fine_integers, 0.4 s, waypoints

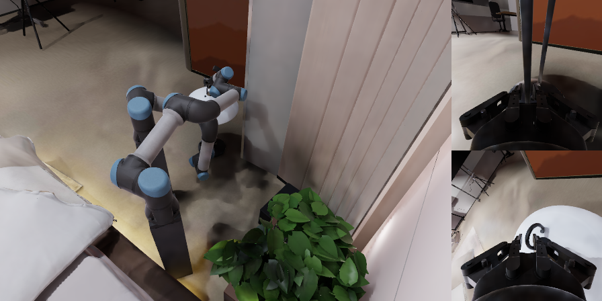R 465 637 557, -26 68 -68, 83 -20 -52, 26. L 434 607 70, 20 89 -41, 97 -23 0, 26. Camera 45 -1008 1660, 22 66 -72, 95 -32 0
46450,63689,55705,-19586,-12648,-2060,2577,43416,60662,7042,-17140,-13619,-11049,2575

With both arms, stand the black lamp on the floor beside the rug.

46450,63689,55705,-19648,-12626,-2002,0,43475,60644,7141,-17106,-13671,-10980,0
